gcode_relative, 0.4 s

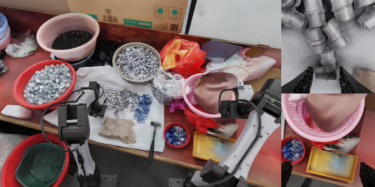R 261 -357 323, 45 0 -89, 2 -100 1, 94. L 353 266 18, -1 0 -100, -13 -99 0, 38. Camera -83 5 947, 55 2 -84, 5 -100 0

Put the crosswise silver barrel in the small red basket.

T1 G91 G1 X0.0 Y0.0 Z0.0 A0.0 B0.0 C0.0 S94.0
T2 G91 G1 X-1.0 Y-1.0 Z-0.5 A-0.2 B0.1 C0.1 S36.7
